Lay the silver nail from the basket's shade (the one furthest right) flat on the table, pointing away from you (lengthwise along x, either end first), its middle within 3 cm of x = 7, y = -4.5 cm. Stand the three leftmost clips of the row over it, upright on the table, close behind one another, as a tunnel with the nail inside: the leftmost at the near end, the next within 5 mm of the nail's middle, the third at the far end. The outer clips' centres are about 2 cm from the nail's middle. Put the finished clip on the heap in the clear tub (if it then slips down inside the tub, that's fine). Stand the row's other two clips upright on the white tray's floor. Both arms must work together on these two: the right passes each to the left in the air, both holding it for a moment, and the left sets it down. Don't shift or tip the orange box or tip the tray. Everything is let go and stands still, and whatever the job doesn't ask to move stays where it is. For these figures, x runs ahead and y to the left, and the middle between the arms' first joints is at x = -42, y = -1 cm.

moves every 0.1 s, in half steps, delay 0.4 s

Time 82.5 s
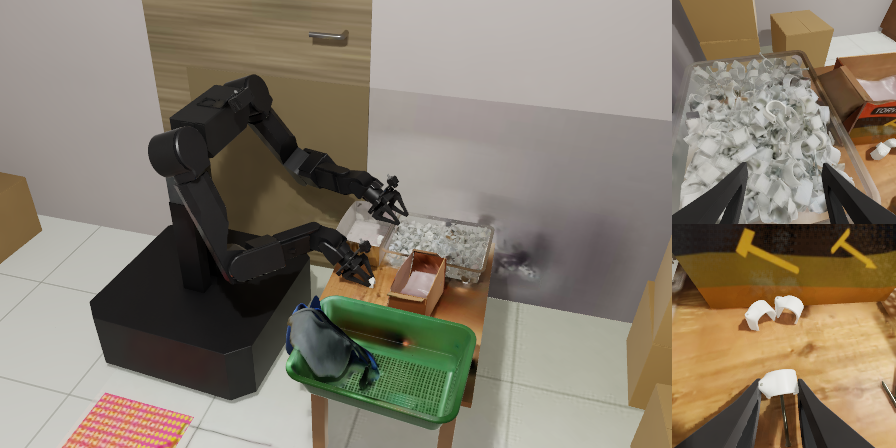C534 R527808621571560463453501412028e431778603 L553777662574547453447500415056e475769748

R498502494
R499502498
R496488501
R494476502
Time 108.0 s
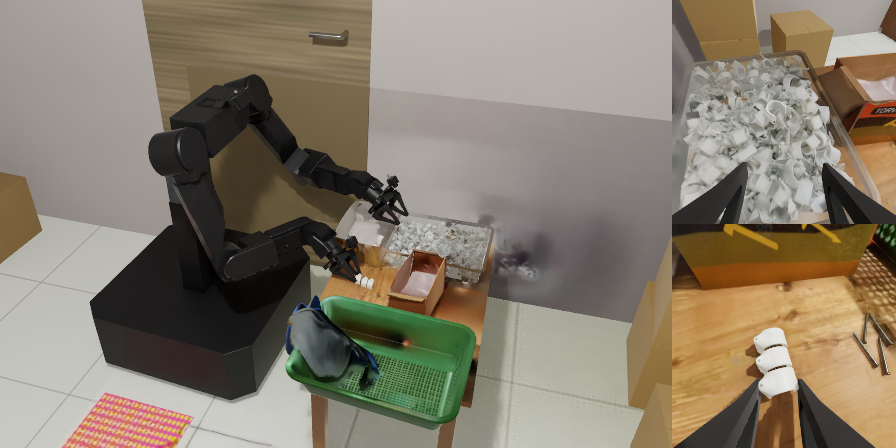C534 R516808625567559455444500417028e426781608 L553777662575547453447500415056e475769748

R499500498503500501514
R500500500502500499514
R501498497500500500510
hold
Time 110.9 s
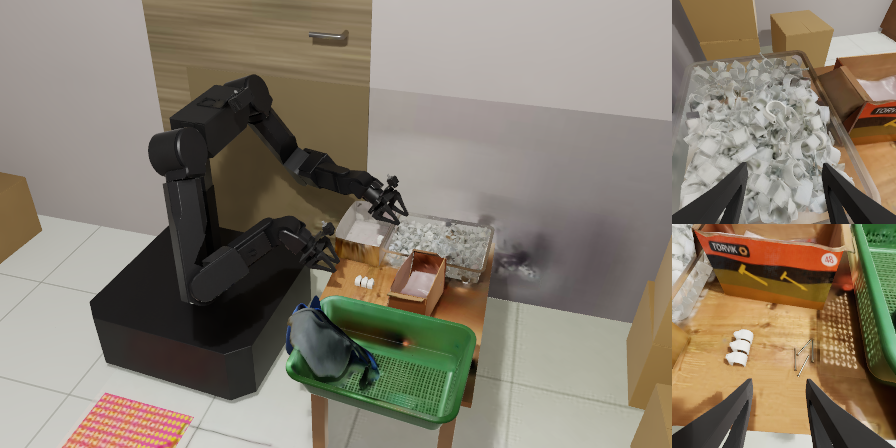C534 R500784611577561483478500403041e410770571 L553777662575547453447500415056e475769748

R493502494
R493502494
R493502494
R496502495
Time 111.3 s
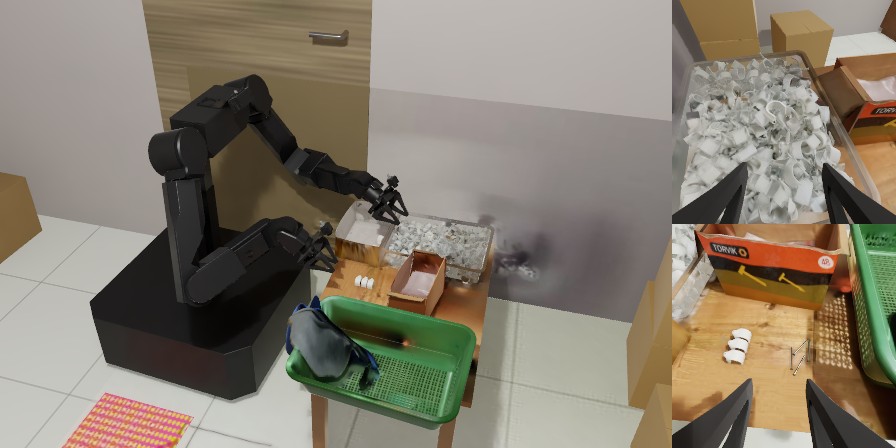C534 R499783610578561484479500402041e409769569 L553777662575547453447500415056e475769748

hold
hold
hold
hold
hold
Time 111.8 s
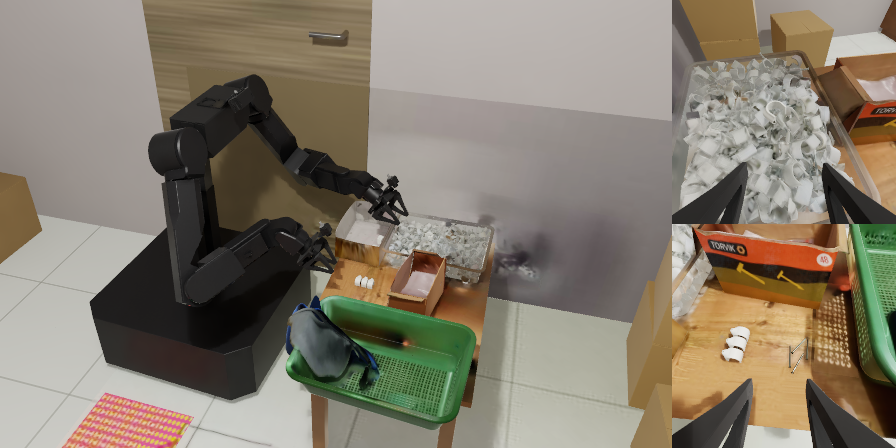C534 R498784609578561484479500402041e408769569 L553777662575547453447500415056e475769748

hold
hold
hold
hold
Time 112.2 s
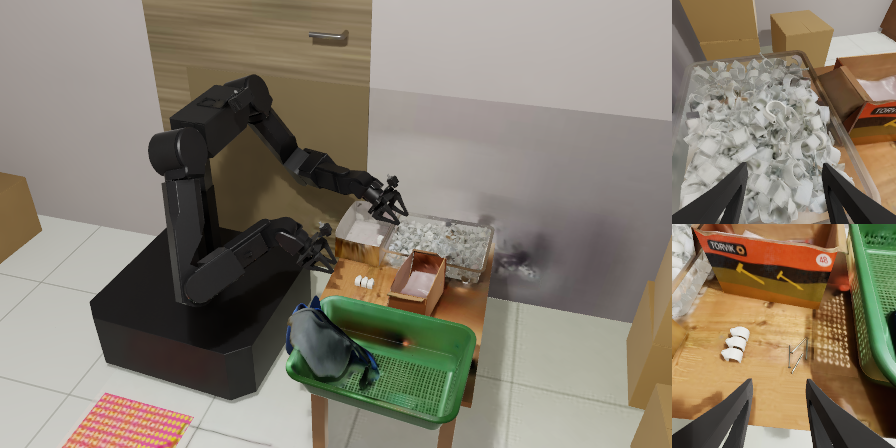C534 R498784609578561483479500402041e408769569 L553777662575547453447500415056e475769748

hold
hold
hold
hold
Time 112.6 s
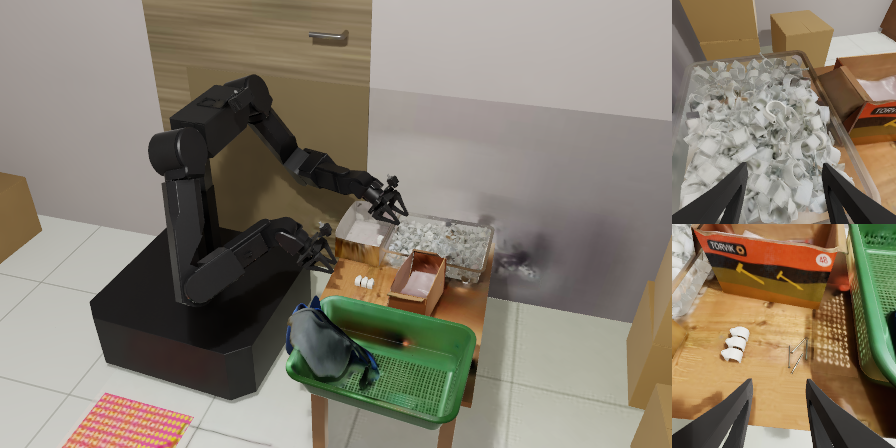C534 R498784609578561483479500402041e408768569 L553777662575547453447500415056e475769748

done
